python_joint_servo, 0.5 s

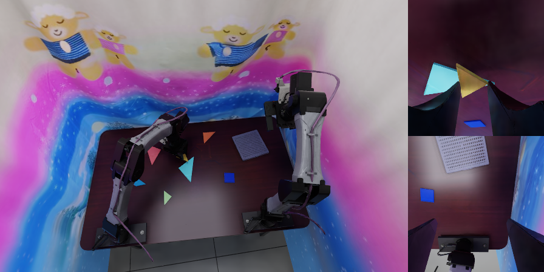R joints -12 86 111 -88 -5 -10, 274 -356 316, 45 0 -89, 0 -100 0, 87. L joints -35 131 107 -69 0 -95, 335 37 41, -4 3 -100, 87 -49 -5, 33. Camera -162 -41 1000, 53 -3 -85, -10 -100 -2
right.servo_j([-0.206, 1.498, 1.934, -1.541, -0.095, -0.180])
right.gripper.move(0.087)
left.servo_j([-0.605, 2.278, 1.865, -1.204, 0.000, -1.655])
left.gripper.move(0.033)

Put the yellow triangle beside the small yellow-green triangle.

left.servo_j([-0.665, 2.127, 1.696, -1.140, 0.006, -1.250])
left.gripper.move(0.028)
